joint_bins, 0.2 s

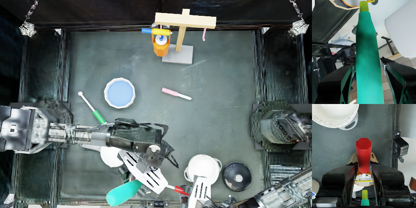R joints 35 8 6 -13 64 -128, -216 -77 154, 5 29 -96, -98 21 2, 17. L joints -5 22 -19 -44 102 -54, -184 81 240, -65 30 -69, -62 -74 26, 41. Camera -3 -5 843, 11 3 -99, 1 -100 -3

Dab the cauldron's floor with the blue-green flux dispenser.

128 128 128 128 128 128 0 128 129 131 129 126 131 0
